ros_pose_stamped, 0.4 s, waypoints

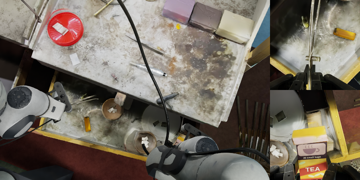R 353 -268 -109, -8 5 -100, -19 -98 -3, 54. L 348 272 -106, 4 -1 -100, -68 -73 -2, 8. Camera 314 -98 968, 21 8 -97, 35 -94 0
right_pose: {position: {x: 0.3534, y: -0.2676, z: -0.1091}, orientation: {x: -0.994, y: 0.095, z: 0.044, w: 0.021}}
right_gripper: {position: 0.0544}
left_pose: {position: {x: 0.3481, y: 0.2716, z: -0.1056}, orientation: {x: -0.930, y: 0.368, z: -0.021, w: 0.003}}
left_gripper: {position: 0.0084}

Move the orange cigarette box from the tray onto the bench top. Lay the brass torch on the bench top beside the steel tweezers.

right_pose: {position: {x: 0.3516, y: -0.2683, z: -0.1031}, orientation: {x: -0.995, y: 0.092, z: 0.038, w: 0.019}}
right_gripper: {position: 0.0542}
left_pose: {position: {x: 0.3433, y: 0.2751, z: -0.0936}, orientation: {x: -0.926, y: 0.377, z: -0.021, w: 0.009}}
left_gripper: {position: 0.0000}
